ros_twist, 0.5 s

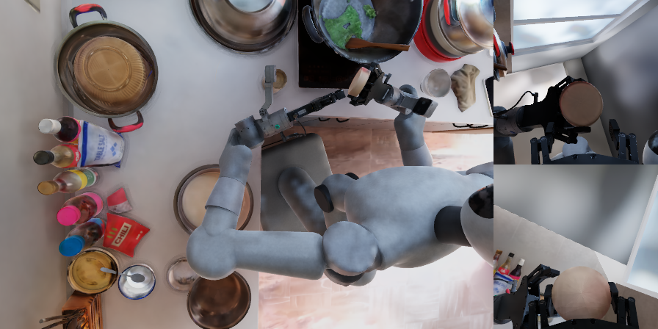R 349 13 281, 32 80 51, 73 -55 41, 68. L 340 65 253, 10 -86 50, -9 49 86, 70. Camera 331 461 898, -12 -17 -98, -31 -93 20

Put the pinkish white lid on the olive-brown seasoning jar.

right_twist: {linear: {x: 0.000, y: 0.000, z: 0.000}, angular: {x: 0.00, y: 0.00, z: 0.00}}
right_gripper: {position: 0.027}
left_twist: {linear: {x: 0.016, y: -0.040, z: 0.020}, angular: {x: 0.00, y: 0.00, z: 0.01}}
left_gripper: {position: 0.070}
